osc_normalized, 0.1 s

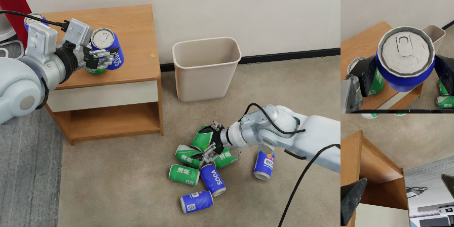R 478 -152 293, 28 62 -74, -88 47 6, 94. L 626 65 646, 72 -49 -49, -60 -79 -9, 66. Camera 86 1 1193, 50 -9 -86, -17 -98 0

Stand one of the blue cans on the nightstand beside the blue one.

[-0.019, -0.029, -0.060, -0.051, 0.049, -0.069, -0.85, 0.064, 0.042, 0.038, -0.004, 0.028, 0.084, 0.51]
